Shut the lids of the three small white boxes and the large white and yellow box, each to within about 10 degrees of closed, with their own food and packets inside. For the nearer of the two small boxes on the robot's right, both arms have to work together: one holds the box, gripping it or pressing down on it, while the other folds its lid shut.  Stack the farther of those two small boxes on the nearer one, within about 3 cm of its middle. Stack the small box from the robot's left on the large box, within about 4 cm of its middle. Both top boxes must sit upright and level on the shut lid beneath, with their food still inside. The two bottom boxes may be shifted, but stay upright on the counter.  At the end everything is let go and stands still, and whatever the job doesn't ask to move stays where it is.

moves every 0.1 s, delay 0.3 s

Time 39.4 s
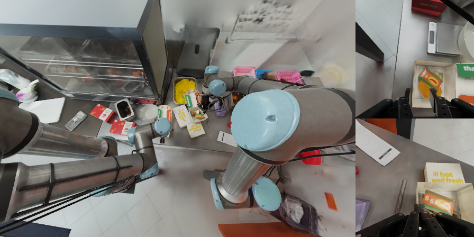C567 R546690341500592460404488473003 L467692306483597516506485599036

R495510465
R497508480
R498504489
R499502495
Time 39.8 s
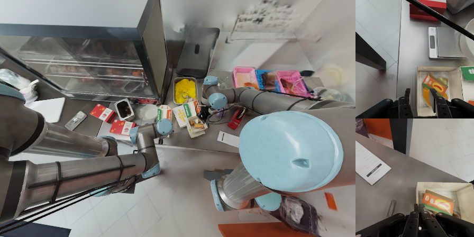C567 R543690323501592461405488471003 L465694305478596514511488599036

R499500497
R500500499
hold
hold
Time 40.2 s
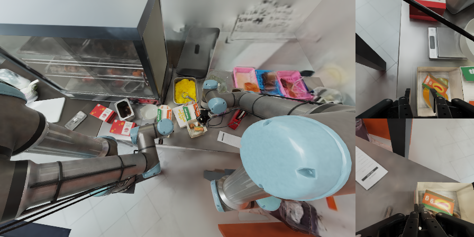C567 R542692320501592461405489471003 L465694305477596514512489599036

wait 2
R499504500 L497509501
R498508499499499500498 L495518502500501499500
R498512498 L492526502
R497515496 L491532502
R498513497 L492533501
